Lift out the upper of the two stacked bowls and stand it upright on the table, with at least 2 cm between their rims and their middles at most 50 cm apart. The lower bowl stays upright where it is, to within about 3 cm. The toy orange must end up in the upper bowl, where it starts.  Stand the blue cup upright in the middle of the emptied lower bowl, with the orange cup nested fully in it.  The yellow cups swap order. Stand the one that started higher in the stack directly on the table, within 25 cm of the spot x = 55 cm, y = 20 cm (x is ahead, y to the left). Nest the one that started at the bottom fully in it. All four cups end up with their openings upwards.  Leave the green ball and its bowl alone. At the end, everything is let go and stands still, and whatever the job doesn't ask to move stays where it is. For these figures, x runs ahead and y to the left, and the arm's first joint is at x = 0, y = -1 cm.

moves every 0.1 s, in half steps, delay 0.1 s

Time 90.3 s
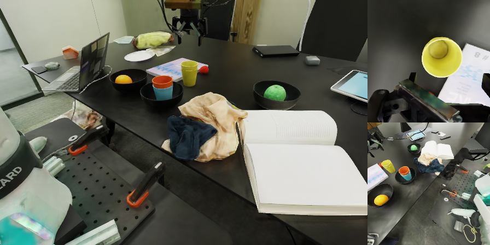C536 R502560468500600501407500537088e465461359

R496494488
R496496490
R496494490
R496494490
R496494490
R496494490
R498494492
R498494492
R498494492
R498496492
R498496492
R498498492
R500496494
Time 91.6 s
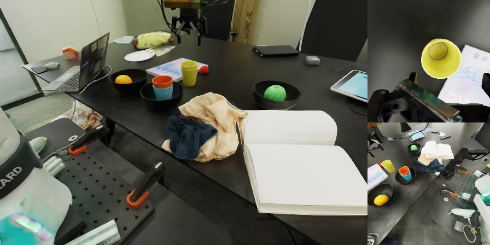C536 R502560468500600501407500536088e464460358

R500496494
R500498496
R500498496
R500498496
R500498496
R498498496
R498498496
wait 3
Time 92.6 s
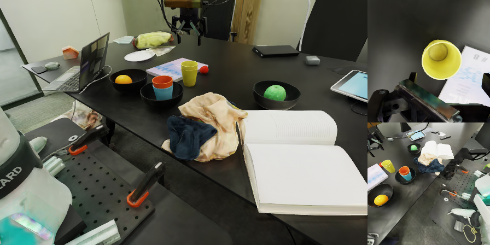C536 R502559467500600500407500537088e464459358

hold
hold
hold
hold
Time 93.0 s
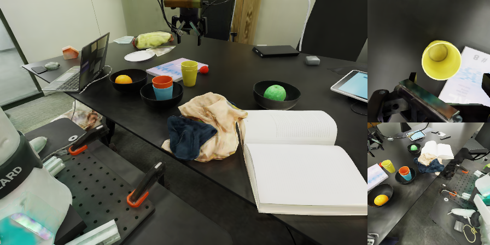C536 R502559467500600500407500537088e464459358

done
